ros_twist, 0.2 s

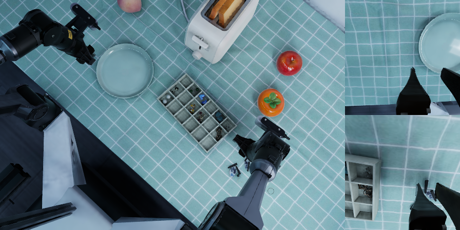R 314 -270 28, -4 0 -100, 8 -100 0, 28. L 214 289 122, 23 -1 -97, -4 -100 0, 49. Camera 113 -146 1030, 14 13 -98, 66 -75 -1

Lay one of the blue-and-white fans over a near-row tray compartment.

right_twist: {linear: {x: 0.006, y: -0.002, z: -0.046}, angular: {x: 0.00, y: 0.00, z: 0.00}}
right_gripper: {position: 0.028}
left_twist: {linear: {x: 0.000, y: 0.000, z: 0.000}, angular: {x: 0.00, y: 0.00, z: 0.00}}
left_gripper: {position: 0.050}
